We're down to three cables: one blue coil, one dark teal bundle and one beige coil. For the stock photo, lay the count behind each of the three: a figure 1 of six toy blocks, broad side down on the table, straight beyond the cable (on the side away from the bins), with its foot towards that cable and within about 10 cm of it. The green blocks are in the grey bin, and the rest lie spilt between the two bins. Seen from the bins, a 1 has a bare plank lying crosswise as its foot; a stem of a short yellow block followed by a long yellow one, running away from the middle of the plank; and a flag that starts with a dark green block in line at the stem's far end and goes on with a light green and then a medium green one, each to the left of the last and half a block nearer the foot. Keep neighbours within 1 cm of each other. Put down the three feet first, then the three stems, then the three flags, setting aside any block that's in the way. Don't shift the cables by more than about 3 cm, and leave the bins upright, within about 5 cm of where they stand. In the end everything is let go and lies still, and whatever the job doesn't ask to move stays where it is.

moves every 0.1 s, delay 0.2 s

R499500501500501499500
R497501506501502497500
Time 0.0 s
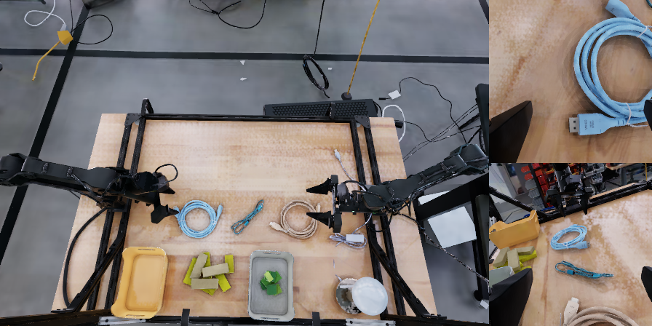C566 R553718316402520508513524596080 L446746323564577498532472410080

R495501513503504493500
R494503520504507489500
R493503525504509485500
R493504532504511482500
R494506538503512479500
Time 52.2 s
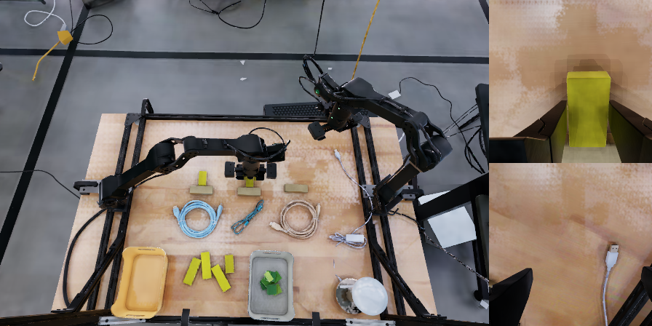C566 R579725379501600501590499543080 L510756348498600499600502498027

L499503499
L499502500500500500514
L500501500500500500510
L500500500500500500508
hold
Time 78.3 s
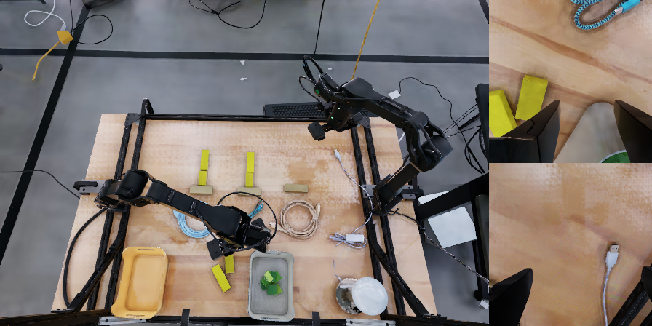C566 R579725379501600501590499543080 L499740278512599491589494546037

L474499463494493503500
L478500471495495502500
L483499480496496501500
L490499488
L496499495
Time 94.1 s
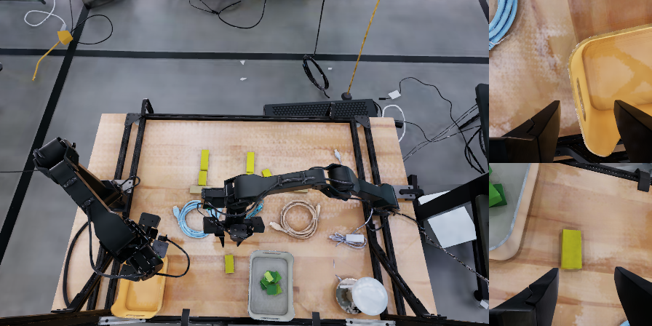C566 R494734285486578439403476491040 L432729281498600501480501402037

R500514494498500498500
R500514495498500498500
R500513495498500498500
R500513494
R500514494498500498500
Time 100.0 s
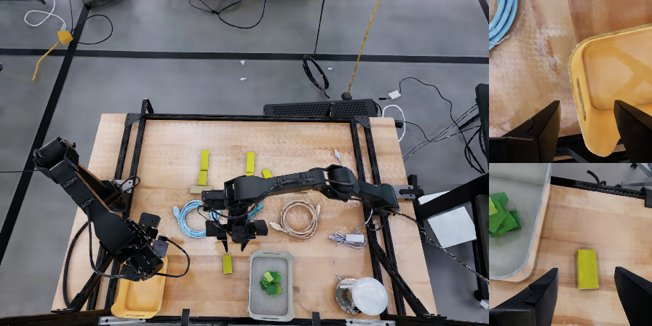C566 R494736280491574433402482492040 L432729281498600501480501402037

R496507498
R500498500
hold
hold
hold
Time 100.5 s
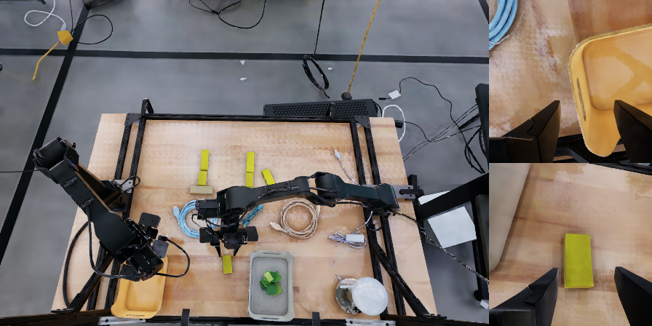C566 R491745279492574433402481492040 L432729281498600501480501402037

hold
R500506500504500500500
R500512500509500500500
R500516500512501500500
R500513501509501500500
R499511497504500500500
R499512494
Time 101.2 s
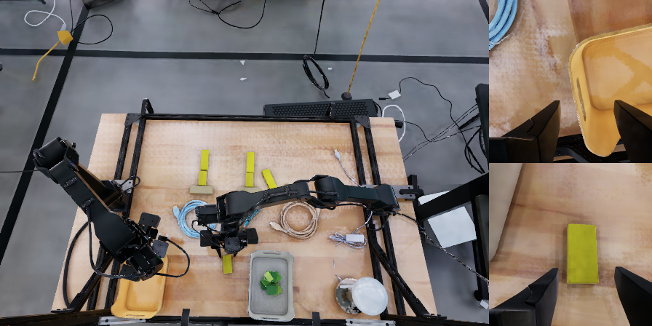C566 R491750279491582443402482490040 L432729281498600501480501402037

R499511493
R499510493
R499507495
R500506495
R500503498500501500474
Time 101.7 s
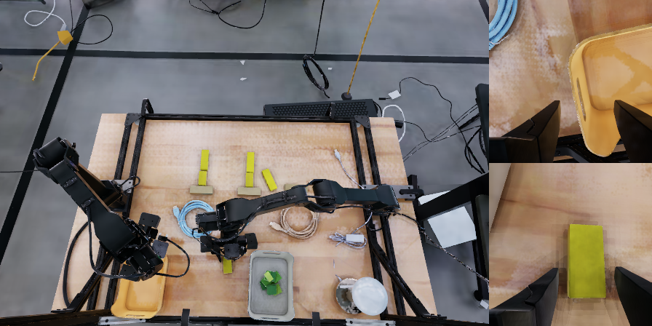C566 R491755276492582444402483489040 L432729281498600501480501402037

R500502499500501499474
R500502501501500499483
R500501500501500500486
R500500500500500500486
R501501501500500500486
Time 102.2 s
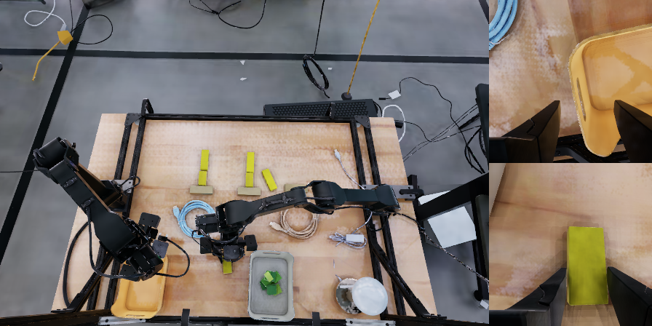C566 R490756276492582444402483490028 L432729281498600501480501402037

R500480501499500502490
R501460500499500504490
R507448509500500503490
R514448518500500500490
R511470514
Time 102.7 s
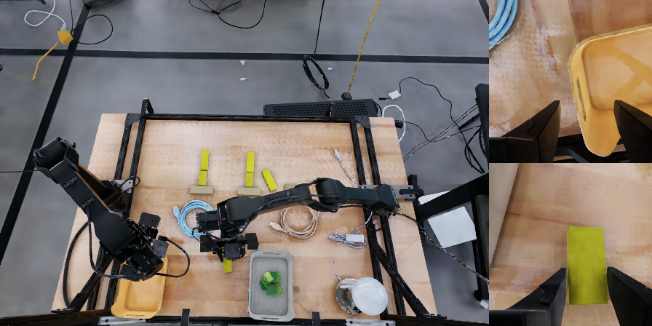C566 R491743277488581443403479490028 L432729281498600501480501402037

R504490505
R500499498
hold
hold
hold
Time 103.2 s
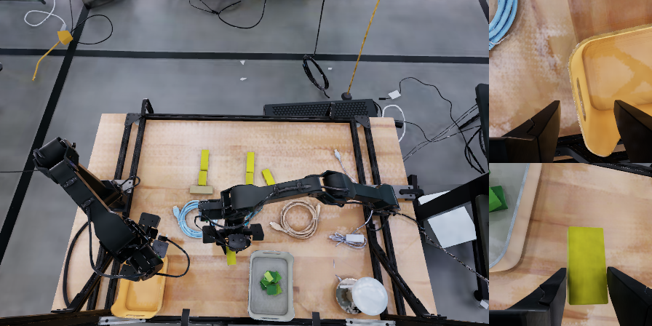C566 R494736281490582444402481489028 L432729281498600501480501402037

hold
R501501505
R502503522501501500490
R506505545502502500490
R512509565504502500490
R522512579504503499490
R533514585503503498490
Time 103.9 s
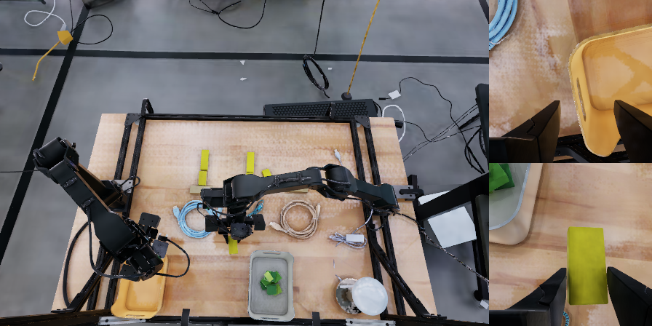C566 R497738296490583445402482491028 L432729281498600501480501402037

R545514587502503498490
R556514581502503497490
R564513572501503497490
R568512560499503498490
R568510546498502499490
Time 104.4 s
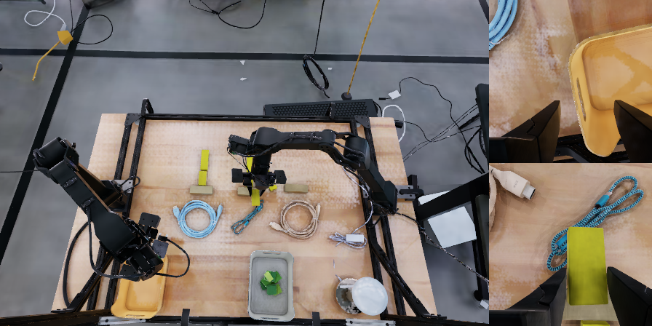C566 R521744337490585449401486497028 L432729281498600501480501402037

R563508533498502499490
R553506521498502500490
R540504512498501500490
R524502506
R509501503
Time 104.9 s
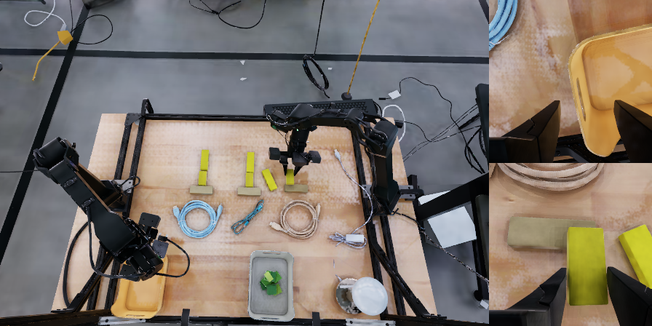C566 R551748352489583446401487501028 L432729281498600501480501402037

R502500500
hold
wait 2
R501503505500501500490
R502506509
R502511507
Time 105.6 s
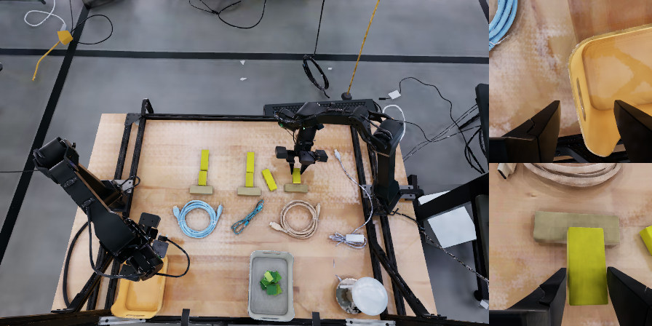C566 R552748353489583445401487500028 L432729281498600501480501402037

R500514502
R500515499
R500509499
R501506499
R500505499
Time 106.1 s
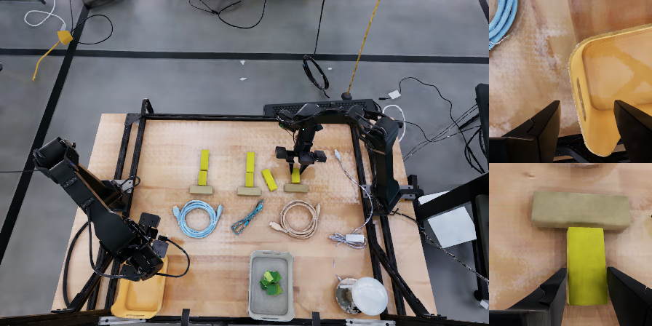C566 R553754354488583446401487501028 L432729281498600501480501402037

R500505499
R500503499
R500502500499501500514
R500501500499501500510
R500500500500500500507
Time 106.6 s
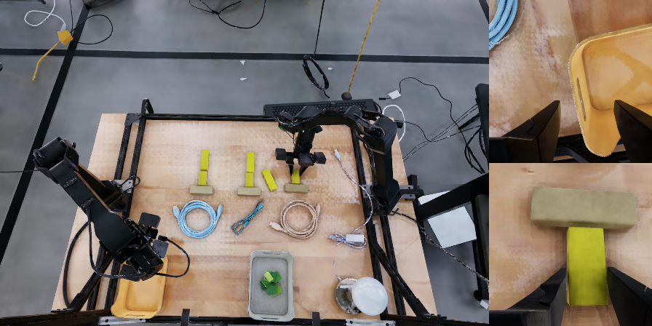C566 R553755354488583445401487501029 L432729281498600501480501402037

hold
hold
hold
R500485500
R501471500
R494462499
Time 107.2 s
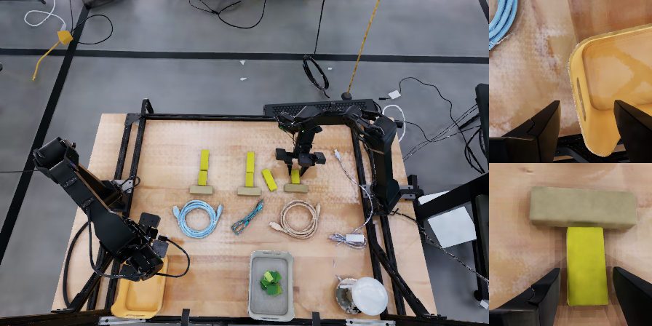C566 R553754354488583445401487501037 L432729281498600501480501402037

R489462496
R491477497
R497492499
hold
hold
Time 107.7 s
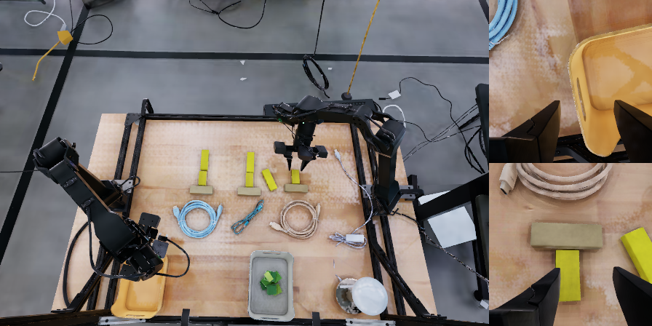C566 R550740353488583445401487502037 L432729281498600501480501402037

hold
hold
R498502499502498500500
R492505499508494498500
R483508498516488498500
R475509497523483498500
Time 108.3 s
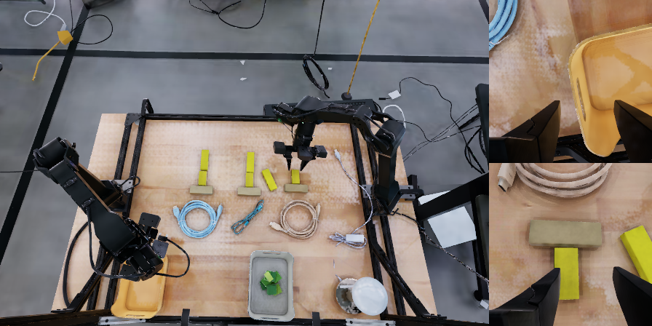C566 R548742353493587451401489495037 L432729281498600501480501402037

R468507496527482500500
R463503494528483501500
R463499491526485503500
R468496491521488504500
R480496494513493503500
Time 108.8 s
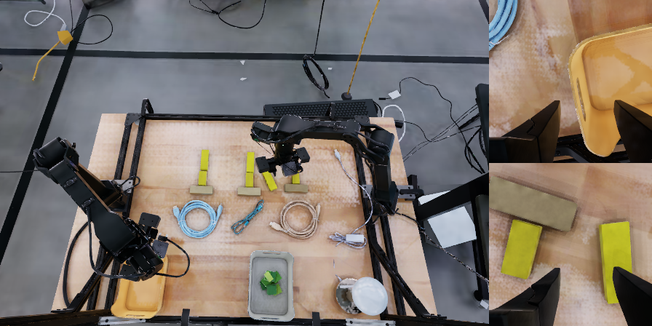C566 R533744350502599488406497465037 L432729281498600501480501402037

R491497499506498502500
R497499500
hold
hold
hold
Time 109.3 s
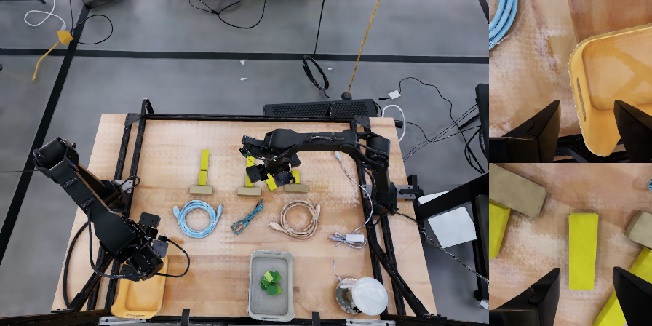C566 R528743348499600500409499459037 L432729281498600501480501402037

R500506502
R500512502
R499515501
R499515501500501500500
R499510501
R499511501
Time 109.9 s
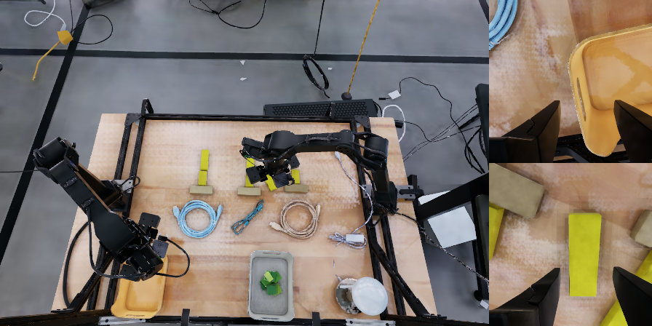C566 R528748349499600500408499460037 L432729281498600501480501402037

R499513500
R500510500
R500508499
R500509499
R500509500
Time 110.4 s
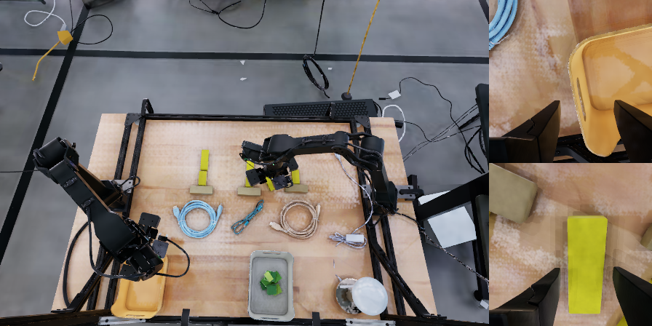C566 R528753349499600500408499460037 L432729281498600501480501402037

R500508500
R500504500500500500477
R500502500500500500477
R500500500500500500485
R499500499500500500487
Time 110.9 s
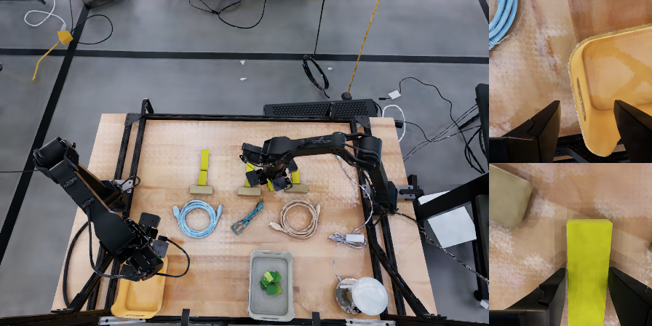C566 R528756349499600500408499460027 L432729281498600501480501402037

R500500500500500500487
R499500500500500500487
R500480500
R500460500
R500469500
R500489500
hold
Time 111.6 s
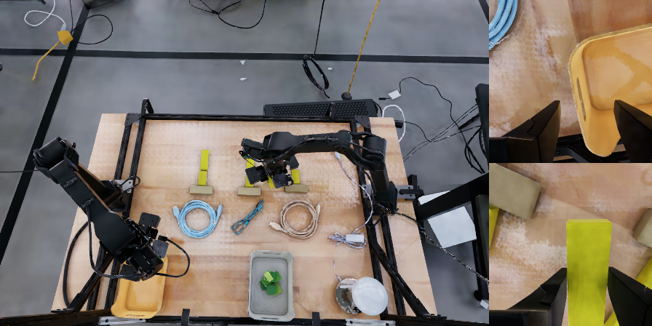C566 R528745349499600500408499460027 L432729281498600501480501402037

hold
hold
R507501508500503500490
R524502527500512500490
R544504547500522500490
R558505552500527500490
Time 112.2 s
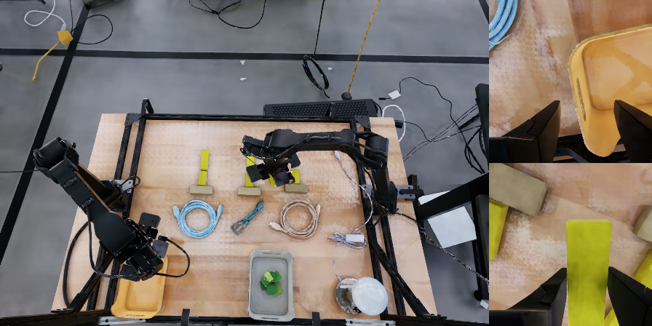C566 R532746353499600500406499466027 L432729281498600501480501402037

R557506543500525500490
R541505526500517500490
R517502510500507500490
R503500502
hold
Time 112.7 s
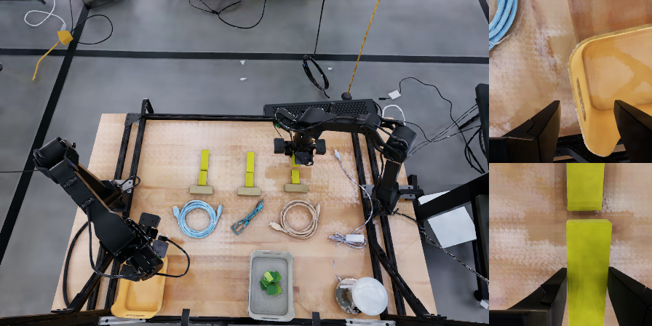C566 R554748371499600500400499500027 L432729281498600501480501402037

hold
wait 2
R500506500
R499512501
R499515500
R499515501500501500490
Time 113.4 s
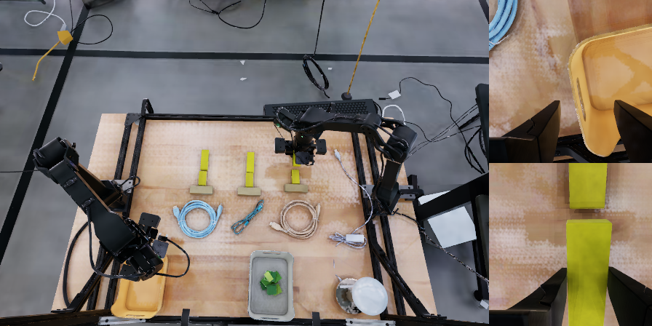C566 R553750371499600500400499499027 L432729281498600501480501402037

R500511501
R500508499
R500506498
R500505498
R500504500
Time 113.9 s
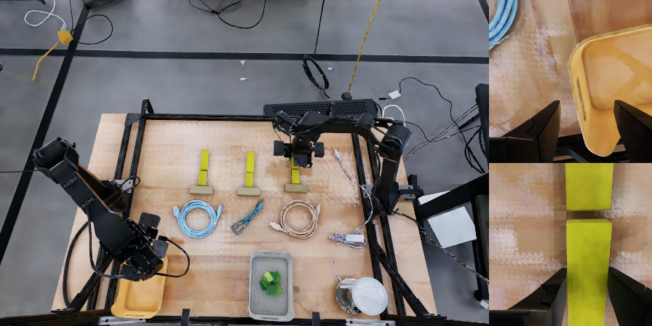C566 R553755371499600500400499500027 L432729281498600501480501402037

R501502500500500500514
R500500500500500501511
R500500500500500500508
hold
hold
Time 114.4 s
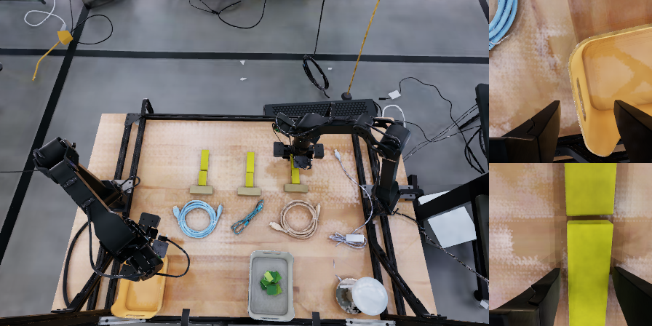C566 R553756371499600500400499500037 L432729281498600501480501402037

hold
R501486499
R500470499
R499461494
R498462488
